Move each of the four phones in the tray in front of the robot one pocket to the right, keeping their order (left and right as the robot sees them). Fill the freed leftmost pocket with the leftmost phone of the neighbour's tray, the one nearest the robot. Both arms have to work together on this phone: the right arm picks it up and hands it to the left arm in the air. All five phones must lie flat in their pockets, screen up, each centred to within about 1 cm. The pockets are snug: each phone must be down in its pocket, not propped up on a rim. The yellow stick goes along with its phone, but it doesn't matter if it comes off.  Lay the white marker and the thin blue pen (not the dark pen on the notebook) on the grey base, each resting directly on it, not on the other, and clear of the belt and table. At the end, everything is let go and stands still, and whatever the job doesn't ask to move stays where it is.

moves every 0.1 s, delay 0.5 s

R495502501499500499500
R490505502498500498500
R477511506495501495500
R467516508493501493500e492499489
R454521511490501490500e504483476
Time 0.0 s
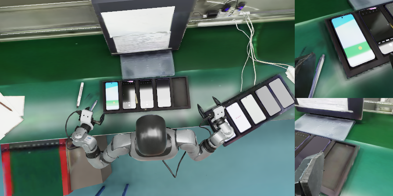C581 R572770290456529585589501546080e564776223 L436774278529557577595494469080e442771215

R445524513489500490500
R437524515489500491500
R430522515491501497500e586392556
R437520517494510504500
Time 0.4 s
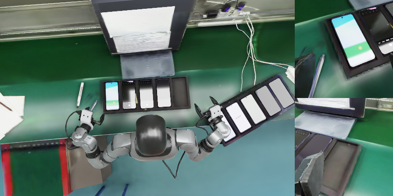C581 R567773292459535584590499544080e566772221 L436774278529557577595494469080e442771215

R453524515492518505500
R465531513491524506500
R465544505486521504500e462584542
R470547506487519500500
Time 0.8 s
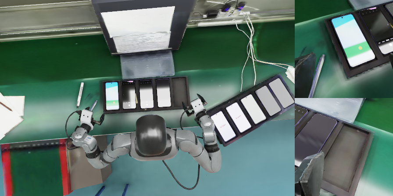C581 R545783298466554577587487548080e580756226 L436774278529557577595494469080e442771215

R476539511492518498500
R484531512496515497500
R489525512499512498500
R496518509501507498500
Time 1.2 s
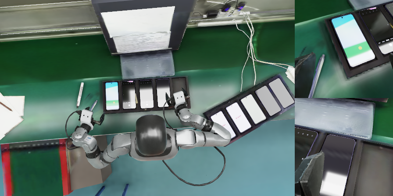C581 R531788305478554581596499526080e583759247 L436774278529557577595494469080e442771215

R498513507502503499500
R499506505
R497503503
R497499503e496503496
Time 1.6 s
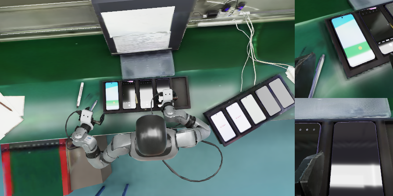C581 R524801308493562578600500508080e569776253 L436774278529557577595494469080e442771215

R497497502
R498495503
R499494504
R498494504
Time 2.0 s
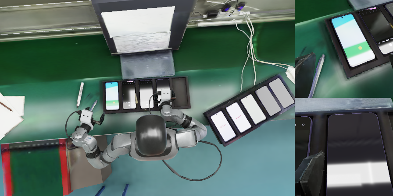C581 R524806309497562578600498505080e566779253 L436774278529557577595494469080e442771215

R498494503
R498495503
R498496502
R499498502
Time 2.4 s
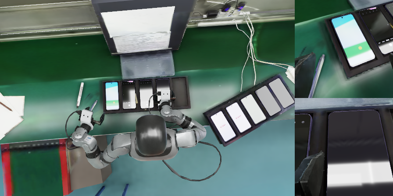C581 R524807309497563578600498505080e566779252 L436774278529557577595494469080e442771215

hold
hold
hold
hold
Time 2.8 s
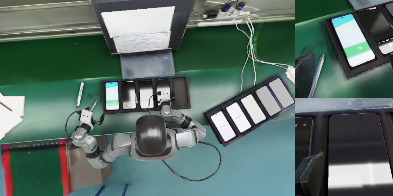C581 R523806310497561579600499505080e566779252 L436774278529557577595494469080e442771215

R500501502500498500500
R501502504500497500500
R502505505500497500500
R502508504499497500500
R501509503
R502509502
R502509501
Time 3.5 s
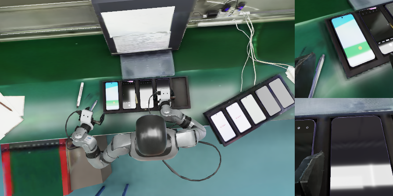C581 R523805311494560580600499508080e566779252 L436774278529557577595494469080e442771215

R501509499
R501507499
R500504499
R500503499
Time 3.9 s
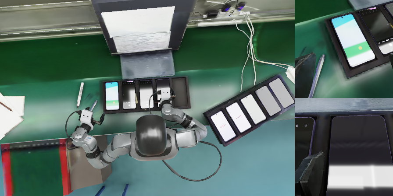C581 R523808312492561579599499510080e567778252 L436774278529557577595494469080e442771215

R500503498
R500503498500500500482
R500503498499500500482
R500503498499500500487
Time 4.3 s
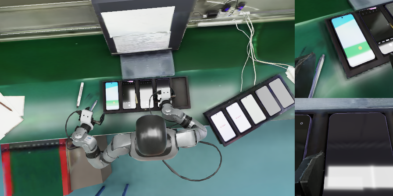C581 R523809312492561579599499510080e567778252 L436774278529557577595494469080e442771215

R500503498499500500487
R500502499499500499487
R500496498
R501490498
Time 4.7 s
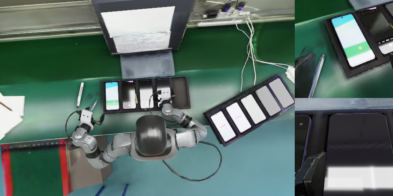C581 R523809312493560580600499510075e567779252 L436774278529557577595494469080e442771215

R500484499
R500478502
R500483503
R500488503
R501493503
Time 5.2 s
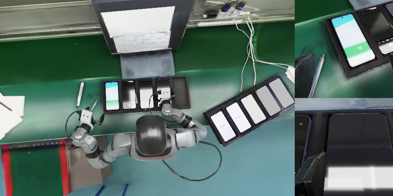C581 R523809311493561579599499510075e567778253 L436774278529557577595494469080e442771215

R501493504
R501493504
R501494504
R501495503
